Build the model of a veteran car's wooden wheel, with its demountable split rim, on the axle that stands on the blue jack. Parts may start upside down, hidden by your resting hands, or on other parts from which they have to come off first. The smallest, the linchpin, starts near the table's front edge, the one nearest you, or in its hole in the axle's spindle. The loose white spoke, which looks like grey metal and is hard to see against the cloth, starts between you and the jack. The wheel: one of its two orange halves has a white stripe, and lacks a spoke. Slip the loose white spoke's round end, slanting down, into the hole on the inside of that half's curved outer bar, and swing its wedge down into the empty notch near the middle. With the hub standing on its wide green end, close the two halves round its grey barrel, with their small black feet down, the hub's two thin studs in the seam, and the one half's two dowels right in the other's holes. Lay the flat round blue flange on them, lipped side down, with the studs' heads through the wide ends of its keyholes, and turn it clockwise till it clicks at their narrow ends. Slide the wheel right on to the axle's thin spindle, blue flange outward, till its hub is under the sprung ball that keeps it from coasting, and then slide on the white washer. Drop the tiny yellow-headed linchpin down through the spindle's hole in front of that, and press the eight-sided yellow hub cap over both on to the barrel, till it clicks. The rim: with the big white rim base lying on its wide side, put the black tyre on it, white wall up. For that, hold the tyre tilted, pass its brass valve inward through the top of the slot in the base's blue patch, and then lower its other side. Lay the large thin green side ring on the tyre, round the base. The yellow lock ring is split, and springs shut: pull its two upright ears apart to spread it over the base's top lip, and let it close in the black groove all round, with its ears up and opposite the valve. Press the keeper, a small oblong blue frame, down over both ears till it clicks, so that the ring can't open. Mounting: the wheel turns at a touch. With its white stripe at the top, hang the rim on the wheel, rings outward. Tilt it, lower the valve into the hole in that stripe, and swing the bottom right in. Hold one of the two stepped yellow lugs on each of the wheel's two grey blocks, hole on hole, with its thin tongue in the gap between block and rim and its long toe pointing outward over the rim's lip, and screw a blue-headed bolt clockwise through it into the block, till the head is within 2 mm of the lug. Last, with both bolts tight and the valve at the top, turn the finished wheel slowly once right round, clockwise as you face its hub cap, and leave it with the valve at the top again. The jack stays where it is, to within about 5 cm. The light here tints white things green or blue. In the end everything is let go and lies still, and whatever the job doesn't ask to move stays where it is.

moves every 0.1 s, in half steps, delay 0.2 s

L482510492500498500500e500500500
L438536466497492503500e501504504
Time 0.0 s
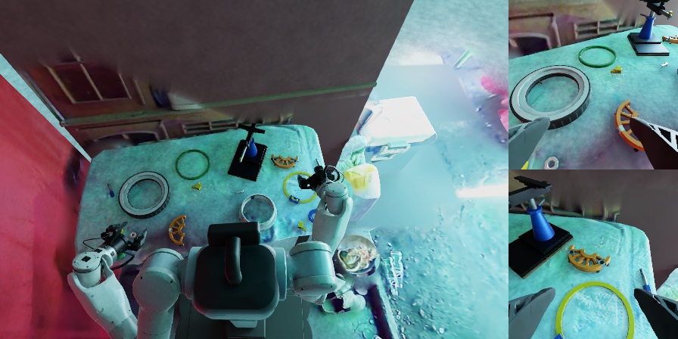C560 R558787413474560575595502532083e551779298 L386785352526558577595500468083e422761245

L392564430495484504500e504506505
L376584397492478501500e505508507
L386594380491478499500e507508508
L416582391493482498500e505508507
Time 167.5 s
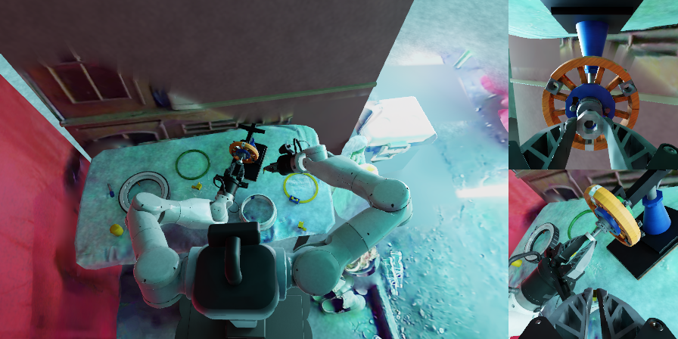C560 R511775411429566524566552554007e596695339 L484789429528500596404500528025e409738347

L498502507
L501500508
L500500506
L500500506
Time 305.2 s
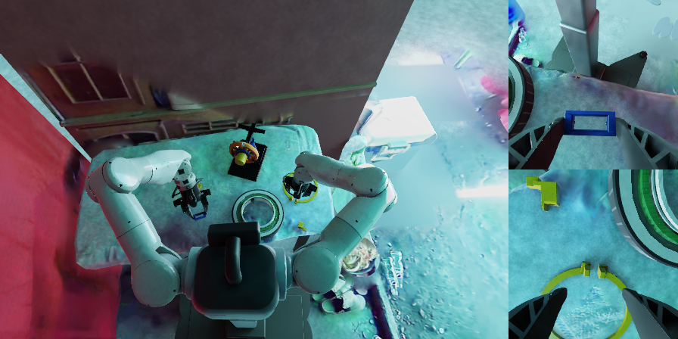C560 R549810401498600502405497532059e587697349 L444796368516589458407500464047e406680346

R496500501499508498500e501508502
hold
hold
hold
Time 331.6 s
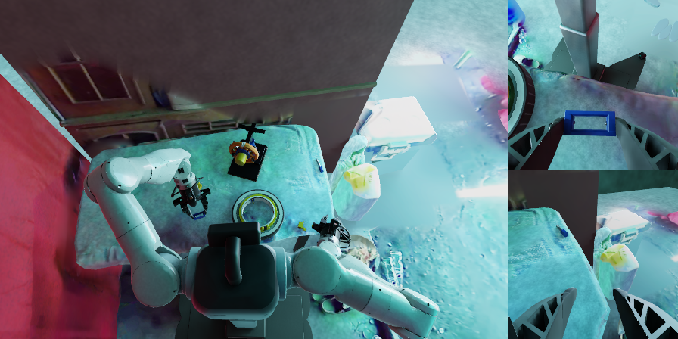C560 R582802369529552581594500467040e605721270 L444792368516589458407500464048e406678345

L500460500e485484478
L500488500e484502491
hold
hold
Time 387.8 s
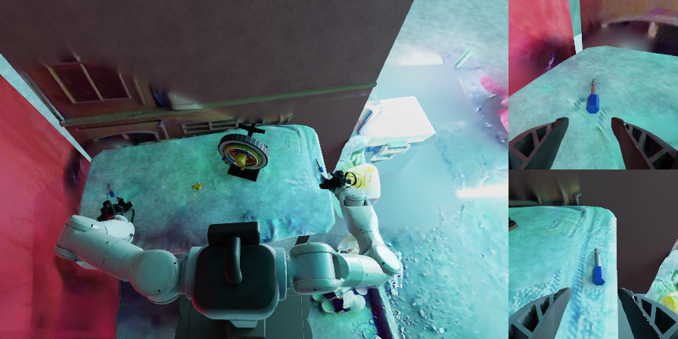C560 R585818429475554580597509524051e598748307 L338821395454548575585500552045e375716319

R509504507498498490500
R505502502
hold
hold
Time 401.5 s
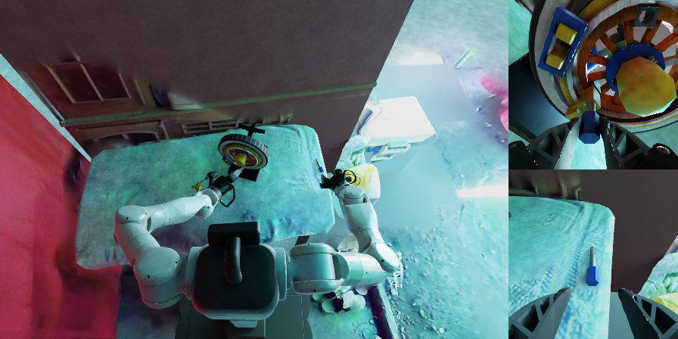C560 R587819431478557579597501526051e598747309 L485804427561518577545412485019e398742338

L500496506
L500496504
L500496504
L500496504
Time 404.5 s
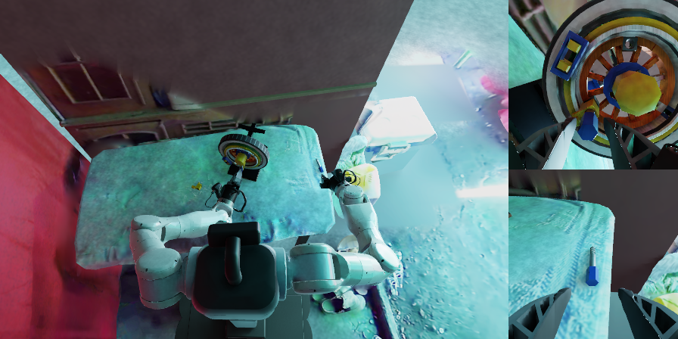C560 R587819431478557579597501526051e598747309 L484803426531501595543411487029e408755334

L493502503490498467500
L494502502490500467500
L496498501492500467500
L494502502490498467500
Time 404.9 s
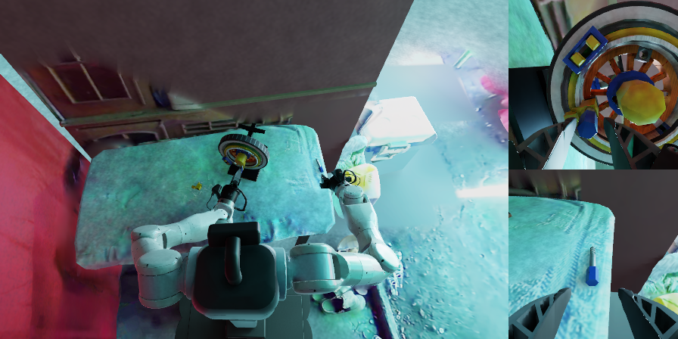C560 R587819431478557579597501526051e598747309 L484804426530500595523403493029e408761328

L496500501489498466500
L500498500495500481477
L500500500499500496477
L498498501500500500489
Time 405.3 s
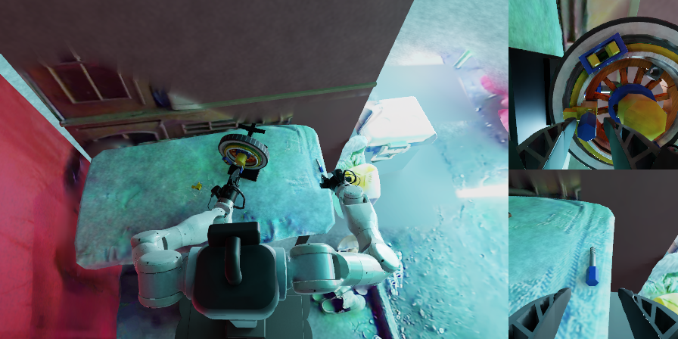C560 R587819431478557579597501526051e598747309 L484804426530500596497400501023e409763324

L498498501500500500491
L500498500500500500491
L498498501502500499491
hold
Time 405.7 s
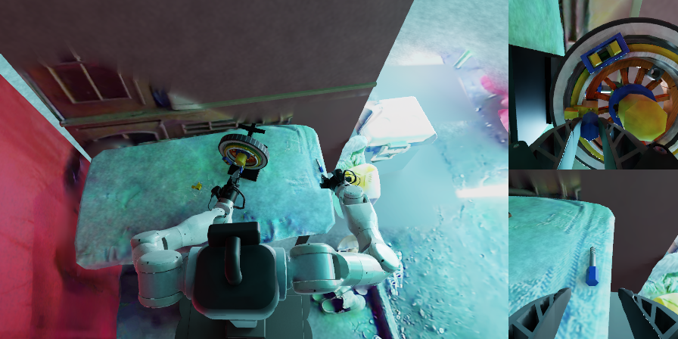C560 R587819431478557579597501526051e598747309 L484804426530500595496400501016e409764323

hold
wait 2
L500500500507500523490
L501500502513500546490
L501498504517500551490
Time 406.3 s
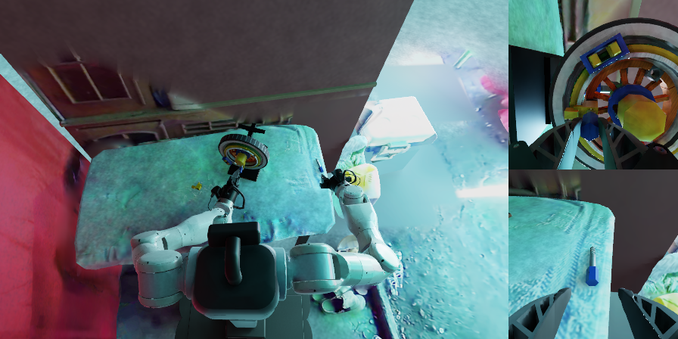C560 R587819431478557579597501526051e598747309 L484804426530500595499400500016e409763324

L501498502517500551490
L501500502515500552490
L503498501515500550490
L503498501515500550490
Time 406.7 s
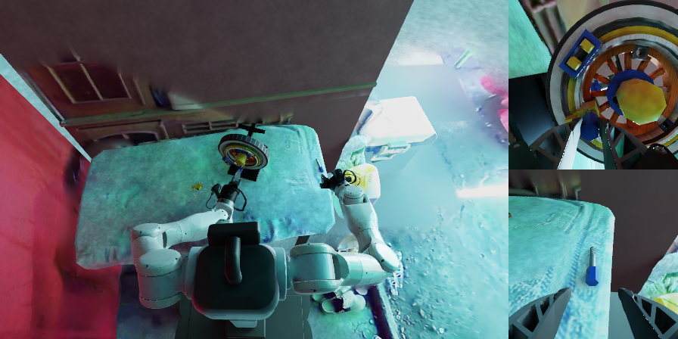C560 R587819431478557579597501526051e598747309 L483804427529500596536408488016e408759330

L503498501517502551490e509478529
L503500501517502551490e506494511
L501502502515498550490
L503500501515498550490
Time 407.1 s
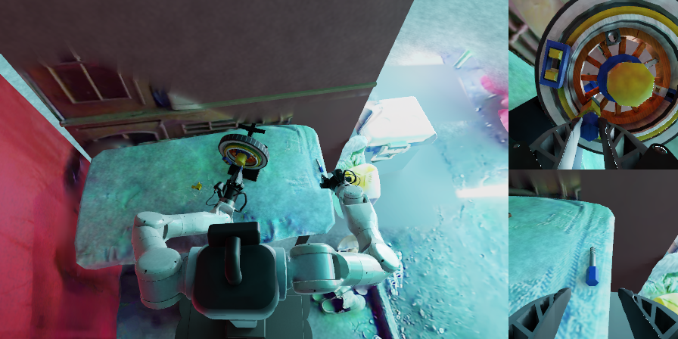C560 R587819431478557579597501526051e598747309 L483803427530499595568430478016e410753338

L503498501515500552490
L501500502515502552490e507490512
L501500502515502552490e502504499
L496502501517498549490
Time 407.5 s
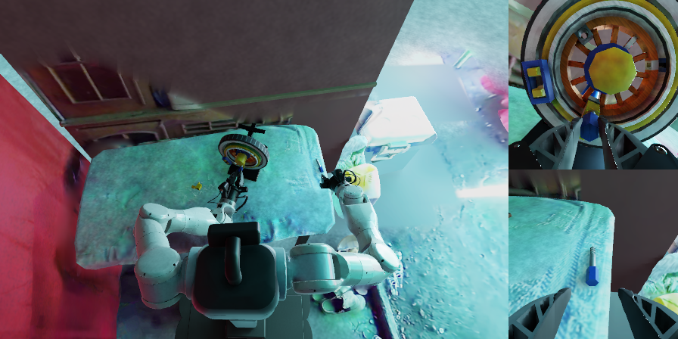C560 R587819431478557579597501526051e598747309 L484803427530500596589464472016e413749343

L499502503517498549490
L501500502515500552490
L499500503515500552490
L499500503515500552490e510494509
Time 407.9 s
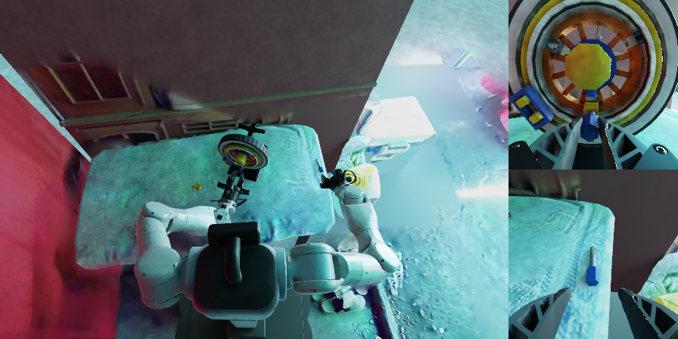C560 R587819431478557579597501526051e598747309 L484804427529499596596498471016e414748344

L499500503515500552490e509494507
L498500501517500551490
L500500500517500551490
L499500503517498551490
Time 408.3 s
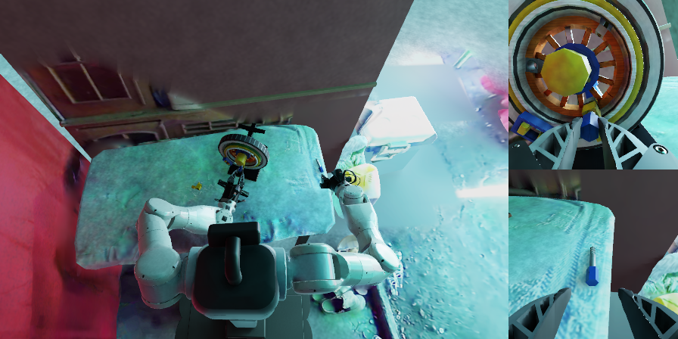C560 R587819431478557579597501526051e598747309 L484803427530500595586543473016e416746346

L499500503517500551490
L499500503515500552490
L499500503515500552490
L501500502517500551490
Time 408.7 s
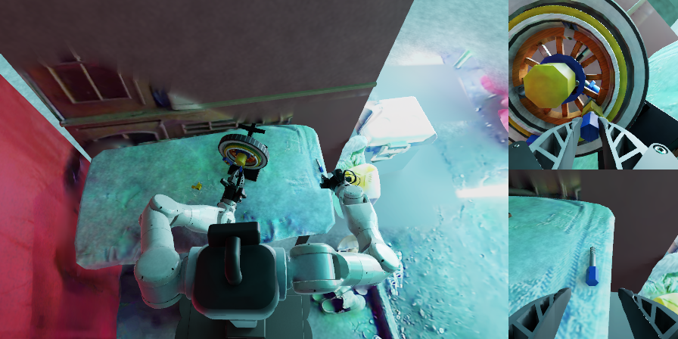C560 R587819431478557579597501526051e598747309 L484804427530499596563575481016e419744349

L499500503517500551490
L501498502515500552490e504496505
L501498502515500552490e503496503
L498500501517500549490
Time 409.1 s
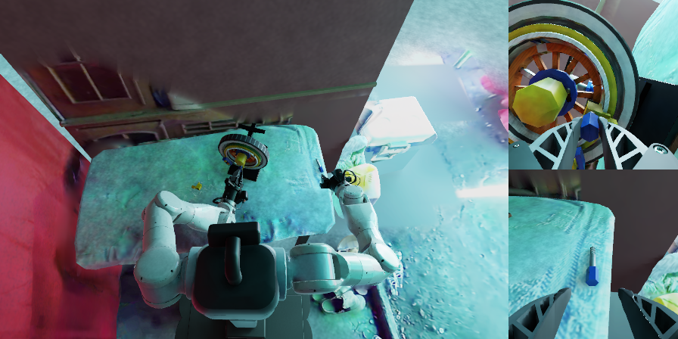C560 R587819431478557579597501526051e598747309 L484804428530499596529595491016e422742351

L501500502517500551490
L501498502515500552490
L501498502515500552490
L501498502517500551490
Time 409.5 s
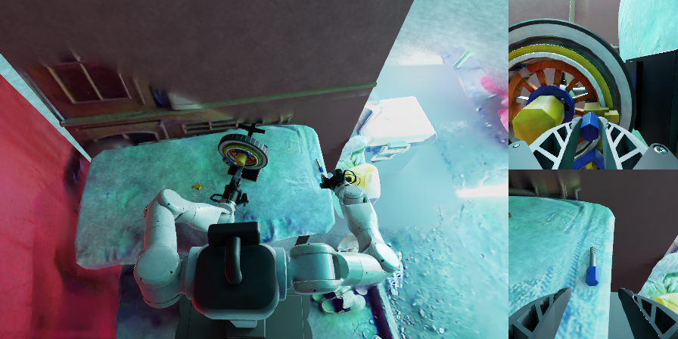C560 R587819431478557579597501526051e598747309 L484804428529500596491600503016e424740352

L501498504517500551490
L501498504509502531490
L501498502503502507490
hold
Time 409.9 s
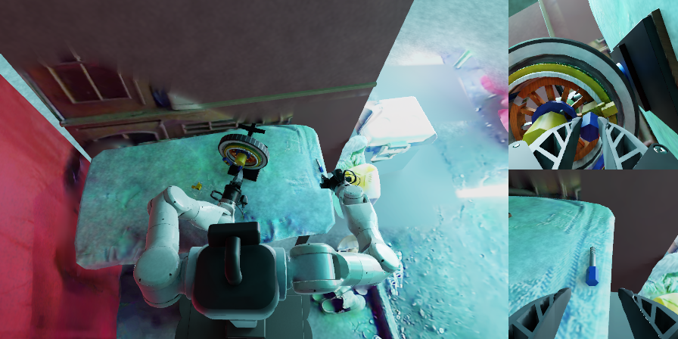C560 R587819431478557579597501526051e598747309 L484804428529500596457589513016e428738354

hold
hold
L500500500500500500514
L500500500500500500514
L500500500500500500511
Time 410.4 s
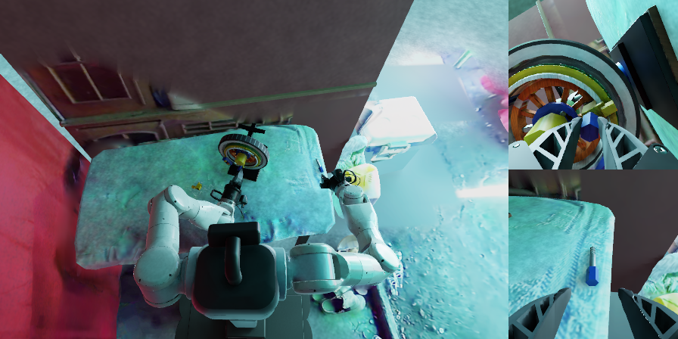C560 R587819431478557579597501526051e598747309 L484804428530500596456589514018e428737355

hold
hold
hold
hold
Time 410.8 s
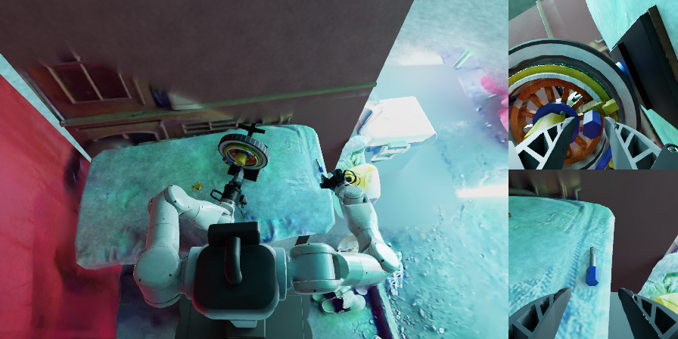C560 R587819431478557579597501526051e598747309 L484804428530500596456589514029e428737355

L502502499
L504504499
L506504498
L504502499491500469500
L500502500481500439500
L494504500478498431500
L494502502478498431500
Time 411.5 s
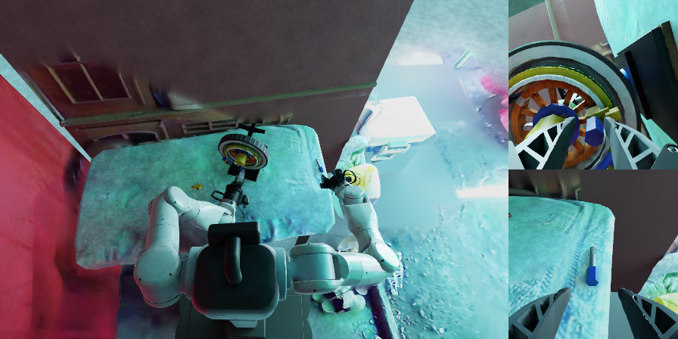C560 R587819431478557579597501526051e598747309 L486804428531499595471595510029e428739354

L496500501478500431500
L494500500478500431500
L496502500478498429500
L497504499476498430500
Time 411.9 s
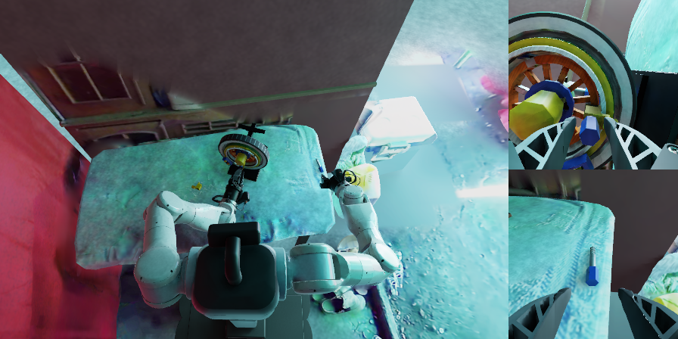C560 R587819431478557579597501526051e598747309 L485804428530499595523597494029e423743351

L499504498476500432500
L497502499478500431500
L497502499478500429500
L497504499478500429500
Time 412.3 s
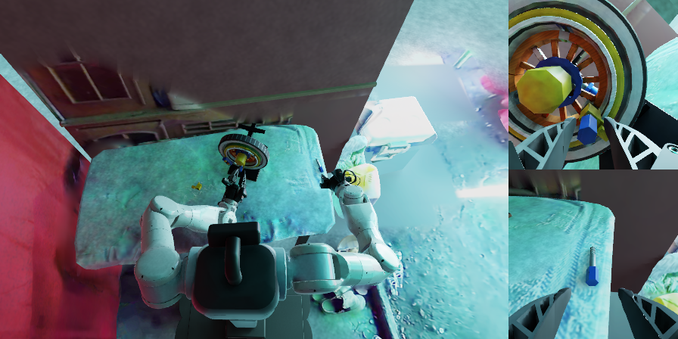C560 R587819431478557579597501526051e598747309 L485804428530499595564574481029e419746348

L497502499478500431500
L497502499478500431500
L498500501478500431500
L497502499478500431500
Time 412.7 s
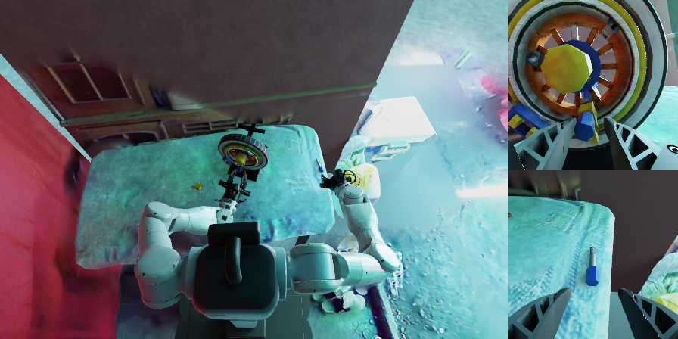C560 R587819431478557579597501526051e598747309 L485804428530499595592527472029e416749344

L497500499478500431500
L497500499478500431500e480538454
L497498499478500431500e484546442
L493504498478498429500
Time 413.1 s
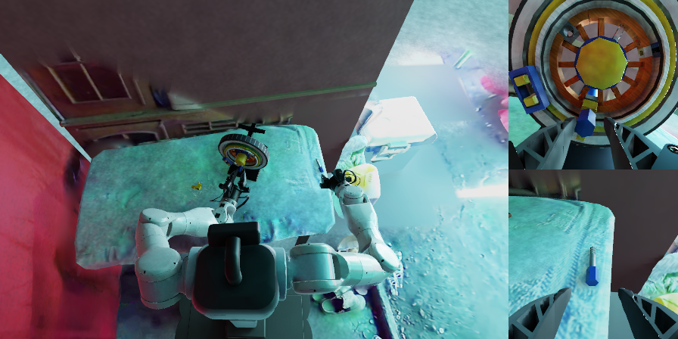C560 R587819431478557579597501526051e598747309 L485804428530500595590466472029e412754338

L496500500479500429500
L496502500478500431500
L492502501478498431500
L496500500478500431500e514536448
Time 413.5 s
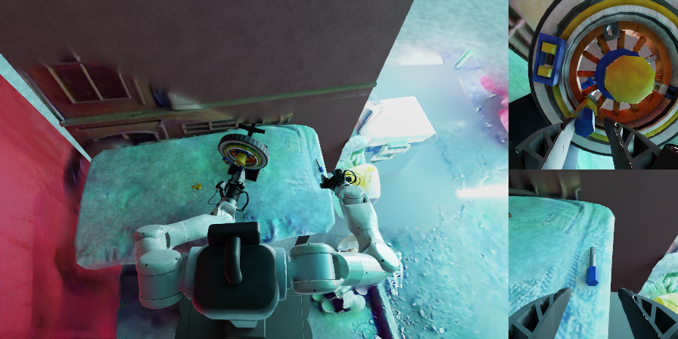C560 R587819431478557579597501526051e598747309 L486804428530500595558421481029e411762327

L499502498478500431500e516532453
L497502499478498429500
L500498500479500429500
L497500499480500431500
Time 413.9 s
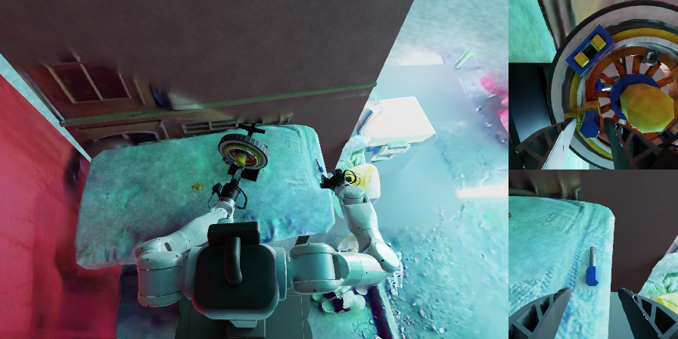C560 R587819431478557579597501526051e598747309 L485804428530500595510401497029e413769317

L497500499478498431500
L497500499478500429500
L498498501489500459477
L496500501499498492477
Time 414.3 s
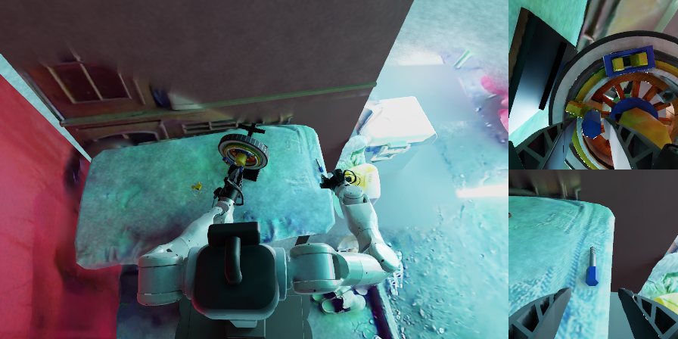C560 R587819431478557579597501526051e598747309 L485804428530500595465407511029e417772312

L500498500500500500488
L500500500500500500490
L500500500500500500490
L498500501500500500490
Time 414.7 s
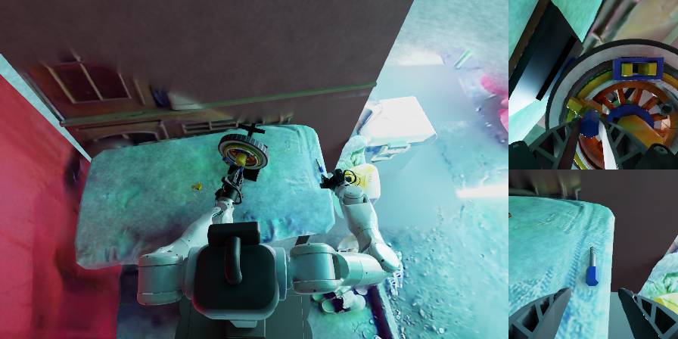C560 R587819431478557579597501526051e598747309 L485804428530500595449416516017e418773311

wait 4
L500500500508500522490
L500500500515500546490
L500498500516500554490
L501498502516500554490
L501498502517500551490
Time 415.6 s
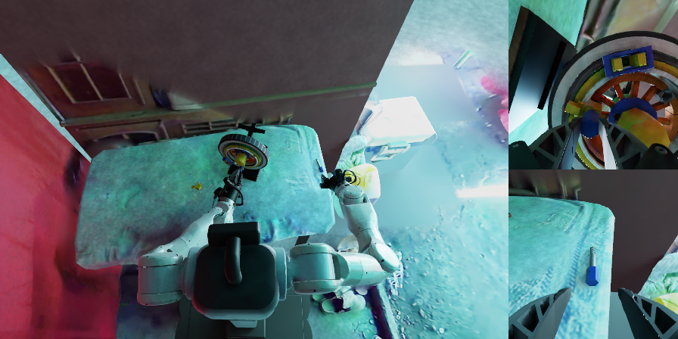C560 R587819431478557579597501526051e598747309 L485804428530500595468406509017e417772312

L501498502517500551490
L503500501516500554490
L503498501516500554490
L502498499515500552490
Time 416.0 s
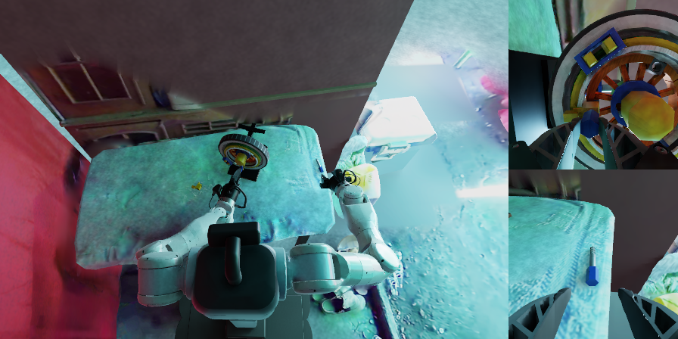C560 R587819431478557579597501526051e598747309 L485804428529499596503400499017e414770316

L502498499517500551490
L503498501517502551490
L503498501516502554490
L501498502516500554490
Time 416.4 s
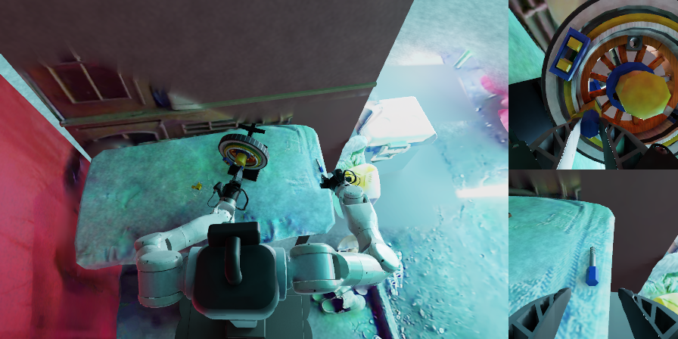C560 R587819431478557579597501526051e598747309 L485804428529500596546412486017e412765323

L501498502517500551490
L501500502517500551490e503488518
L503500501515500552490e504494509
L502500499515500552490
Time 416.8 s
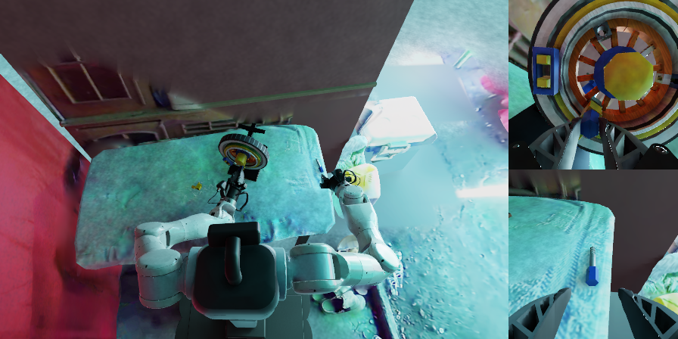C560 R587819431478557579597501526051e598747309 L485804429529499596576440476017e411760331

L502500499515500552490
L503500501515500552490
L504500500515502552490
L503500501516502554490
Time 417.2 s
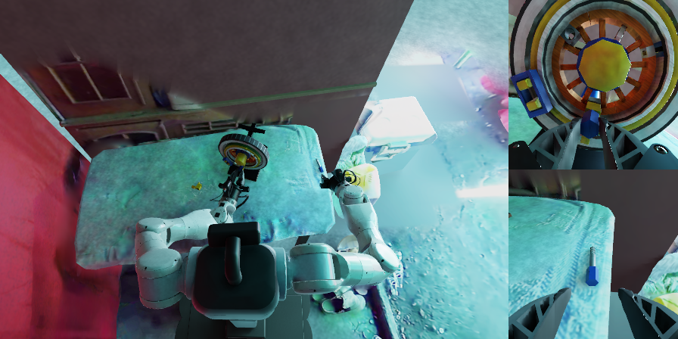C560 R587819431478557579597501526051e598747309 L485804429529500596593477472017e412758334

L503500501518500553490
L504500499517500551490
L504502499515500552490
L503500501515500552490
